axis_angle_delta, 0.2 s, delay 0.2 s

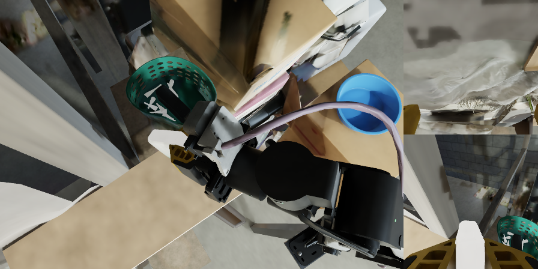R 309 -78 394, 80 48 -36, 48 -87 -8, 18. L 192 362 191, 84 2 -54, 3 -100 0, 94. Camera 204 -45 859, 21 -13 -97, -53 -85 0

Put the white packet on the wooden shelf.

right position: -5.0 2.6 0.1; rotation: -0.17 0.04 0.98 5.5; gripper: 1.5
left position: 0.0 0.0 0.0
